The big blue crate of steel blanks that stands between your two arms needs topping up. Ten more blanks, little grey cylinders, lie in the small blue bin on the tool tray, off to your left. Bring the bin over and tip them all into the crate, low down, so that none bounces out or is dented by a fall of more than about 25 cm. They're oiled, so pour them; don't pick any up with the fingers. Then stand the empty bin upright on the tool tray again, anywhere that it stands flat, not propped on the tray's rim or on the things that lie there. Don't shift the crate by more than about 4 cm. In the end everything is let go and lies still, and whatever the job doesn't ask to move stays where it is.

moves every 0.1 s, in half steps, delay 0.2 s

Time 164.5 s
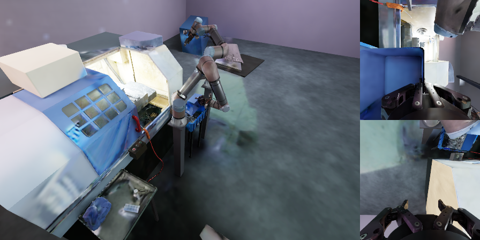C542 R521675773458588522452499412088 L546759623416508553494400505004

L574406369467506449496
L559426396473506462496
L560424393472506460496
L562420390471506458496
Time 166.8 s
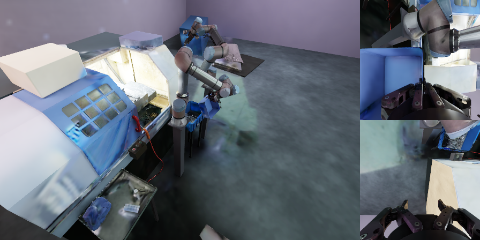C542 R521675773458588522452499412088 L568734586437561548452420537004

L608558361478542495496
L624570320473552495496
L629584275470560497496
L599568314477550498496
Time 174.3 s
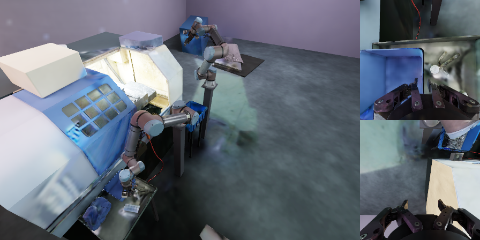C542 R521675773458588522452499412088 L395848412487599508586515451031

L501480497501500502513
L505462496501500502513
L510428493501500502530
L515400490501500502530
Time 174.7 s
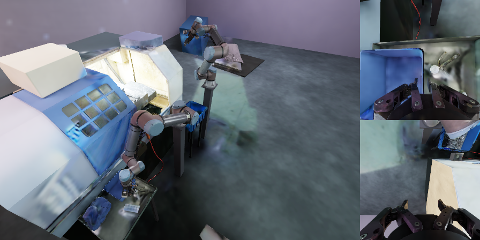C542 R521675773458588522452499412088 L395846412487599508586515451031

L519370489500500500537
L521350488500500500535
L521354488500500500530
L522362490500500500527
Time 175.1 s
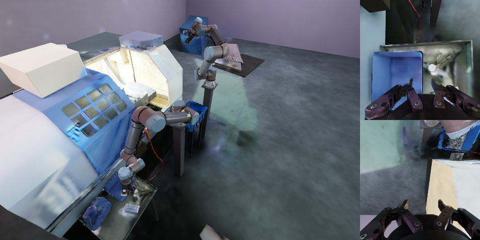C542 R521675773458588522452499412088 L397833411486599508586516451061

L516400492500500500513
L511436495500500500508
L507466497
L504484498
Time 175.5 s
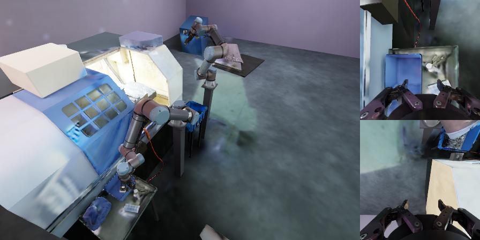C542 R521675773458588522452499412088 L399818410486599508586516451087

L502494499
hold
hold
hold
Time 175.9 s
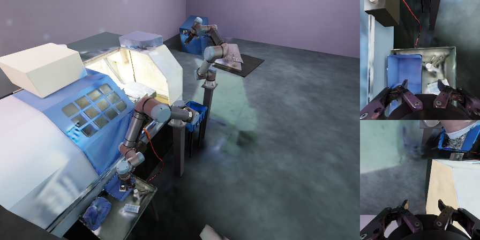C542 R521675773458588522452499412088 L399816409486599508586516451087

hold
hold
hold
hold
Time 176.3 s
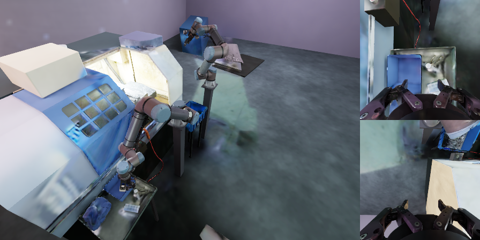C542 R521675773458588522452499412088 L399816409486599508586516451087

hold
hold
hold
hold
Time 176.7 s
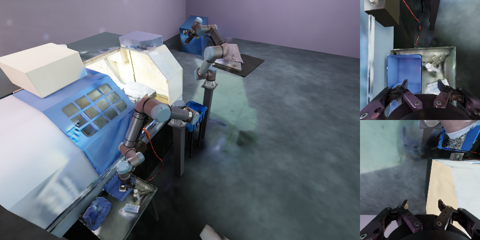C542 R521675773458588522452499412088 L399816409486599508586516451087

hold
hold
hold
hold
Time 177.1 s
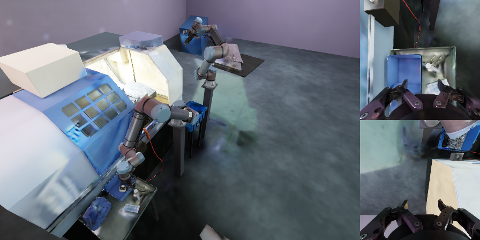C542 R521675773458588522452499412088 L400816409486599508586516451087

done
